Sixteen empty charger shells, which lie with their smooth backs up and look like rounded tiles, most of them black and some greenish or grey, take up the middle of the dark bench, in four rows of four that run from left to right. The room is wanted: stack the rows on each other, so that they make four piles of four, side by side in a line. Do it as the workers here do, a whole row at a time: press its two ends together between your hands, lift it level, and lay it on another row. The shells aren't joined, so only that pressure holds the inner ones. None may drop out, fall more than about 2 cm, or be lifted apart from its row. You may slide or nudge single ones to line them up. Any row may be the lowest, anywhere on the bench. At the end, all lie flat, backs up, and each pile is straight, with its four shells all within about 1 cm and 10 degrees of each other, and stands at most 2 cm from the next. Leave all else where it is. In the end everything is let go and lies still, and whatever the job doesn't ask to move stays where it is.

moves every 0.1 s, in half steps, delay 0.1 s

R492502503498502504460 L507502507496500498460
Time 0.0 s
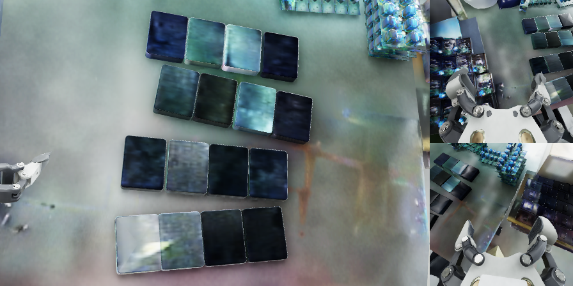C569 R654669313464556575590500543121e645657197 L460668298517557580598499480121e475656177

R483504506495506507460 L516504514495498493460
R460512513488510513460 L534512533490498487460
R445522519484514518460e495506509 L546522546484498482460
R426532525479518523460e488512515 L563532562481496477460
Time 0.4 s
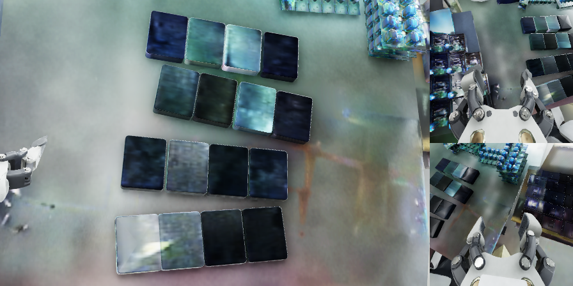C569 R648672315465559573593512534062e643659199 L466672303521562576598489483062e473658185

R418542526474522527460 L574542570477496475460
R403548530474524531460 L585550577474496470460e486516597
R399554535473526535468 L588554584472494468467e485510601
R392556537471526537484e464522542 L588562584472496470484
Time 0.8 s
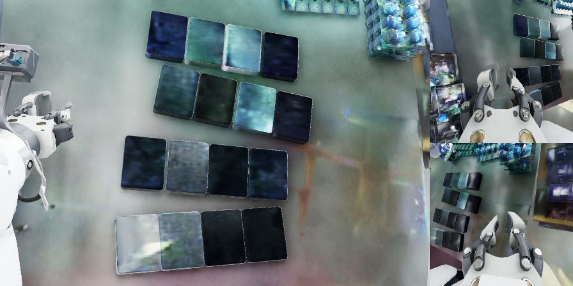C569 R633681320466565568593535513008e638662203 L479681315529569566595469491008e473662201

R394560537469526536500e464520544 L592564584470496468500
R399562533472524533500 L590564582470494468500
R401560534474524533500 L586562582472494468500e517484603
R411556531476524531500 L577558574476496471500e510478594
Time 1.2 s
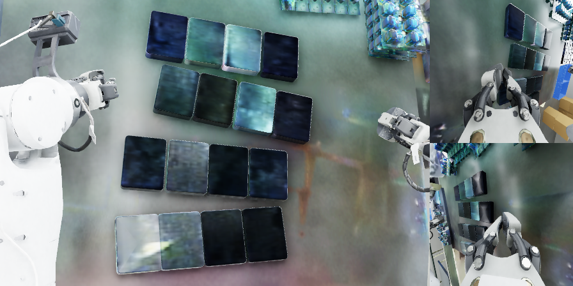C569 R613694327462570560581557485000e629667212 L498695331544574552585447504000e477662222

R420552530476522527500 L564558565477496477500
R437544522481516522500 L554548551480496481500
R449538520488512517500 L545540540484498484500
R472528511493508509500 L525526523491498491500
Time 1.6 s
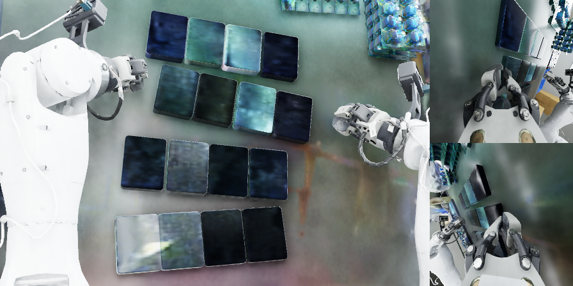C569 R598704332458572556566566465000e618669219 L510706343554573542575436516000e480658238

R485518504496502503500 L513516512
R498508502 L503508504
Le492498503
hold
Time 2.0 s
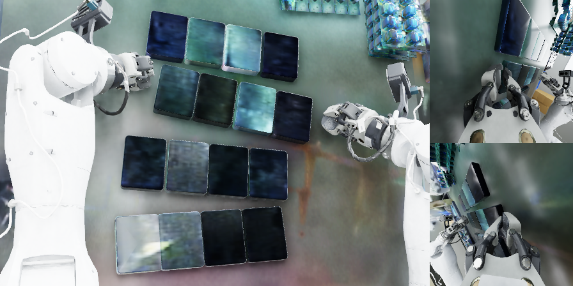C569 R596708333457572554564567462000e615669220 L513709345556573540573434518000e482656242

hold
hold
hold
R498510502 L502508500
R496518503 L502518500
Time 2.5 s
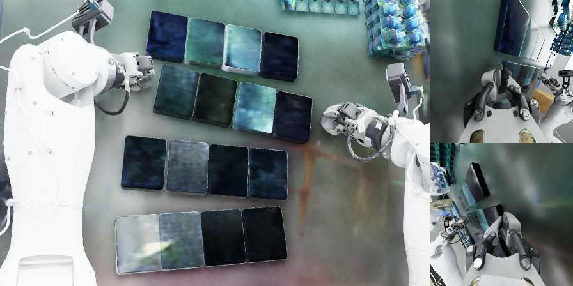C569 R596708333457572554564567462000e615669220 L513709345556573540573434518000e481656242

R488524502 L510524497
R484524502 L519524496
R480514501 L523514495
R480504501 L523504493
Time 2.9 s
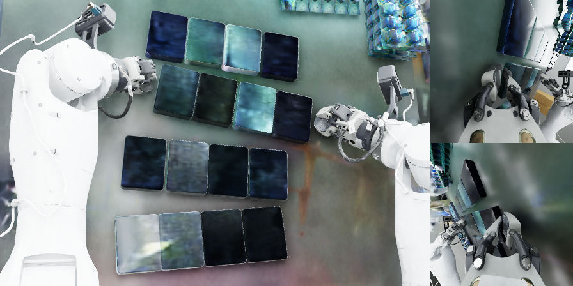C569 R593712333457572554564567461000e614669221 L514713345556573541573434518000e482656243

R481498504 L523500495
R481498504 L523500497
R481498504 L521500495
R476498501 L527500493
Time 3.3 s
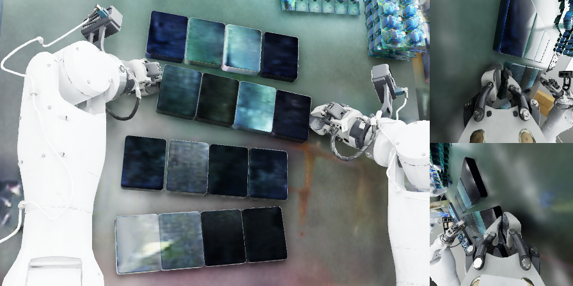C569 R591713334458573555564566461000e612669221 L516713345554573541573435519000e483656242

R476484499 L525486493
R476472497 L525474493
R467458478501492504500 L514462468501502496500
R457452456501490504500 L503458442499500496500
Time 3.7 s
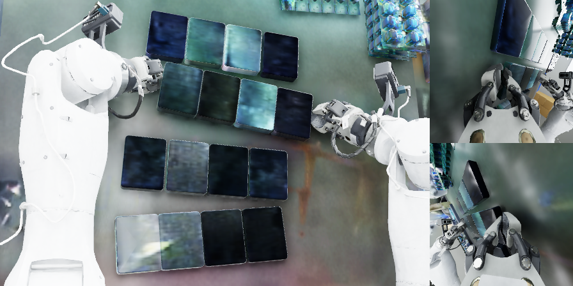C569 R591710334460573555564566460000e612669220 L516710344553573542574435520000e483657239

R438466419499486506500 L485470399499496496500
R427476396499484506500 L472478369501494496500
R424494385497484506500 L470498357499494496500e470522353
R426504388499484506500 L473508361499494496500e470506357
